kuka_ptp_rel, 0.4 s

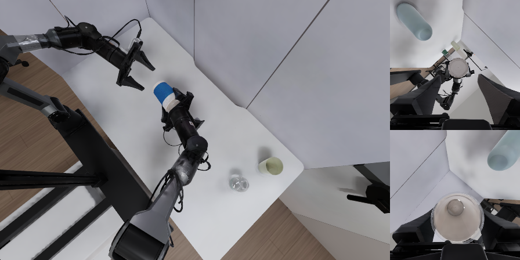R joints 20 97 -63 88 48 23, 354 -11 265, 29 90 -34, -76 0 -65, 72. L joints -1 89 -59 -79 66 -25, 337 100 291, 27 -91 -32, 75 -1 66, 79. Camera 232 -269 832, 19 20 -96, 74 -67 0

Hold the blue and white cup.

R: PTP_REL {A1 0.00, A2 -0.17, A3 0.15, A4 -0.40, A5 -0.48, A6 0.27}
R: GRIP(70.4)
L: PTP_REL {A1 -8.53, A2 4.31, A3 -1.40, A4 -4.87, A5 -7.90, A6 2.18}
